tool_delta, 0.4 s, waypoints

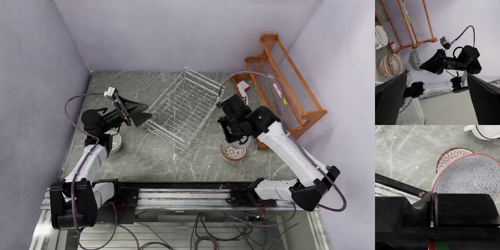R 193 728 381, -15 90 40, 92 -3 40, 3. L -128 646 449, 84 -14 53, -1 -97 -24, 91. Camera 957, 4 86 52, 100 -4 0

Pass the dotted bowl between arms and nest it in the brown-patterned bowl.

R482515523484499492497 L499483499504500493501
